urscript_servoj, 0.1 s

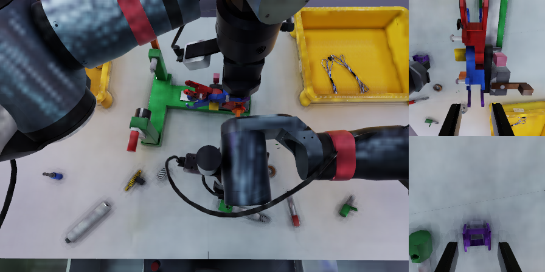R joints -63 -35 78 -109 -41 82 -78, 215 -54 35, 5 0 -100, 99 -17 4, 45. L joints -91 17 -55 -68 64 92 -61, 382 -66 196, 0 -7 -100, 99 -11 1, 33. Camera 143 3 602, 29 0 -96, 1 -100 0
servoj([-1.0971, -0.6138, 1.3678, -1.9022, -0.7143, 1.4237, -1.3620]) # right
rq_move(4) # right
servoj([-1.5947, 0.2990, -0.9618, -1.1806, 1.1249, 1.6112, -1.0593]) # left
rq_move(71) # left

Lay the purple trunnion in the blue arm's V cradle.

servoj([-1.0904, -0.6092, 1.3739, -1.8883, -0.7059, 1.4111, -1.3655]) # right
rq_move(1) # right
rq_move(69) # left
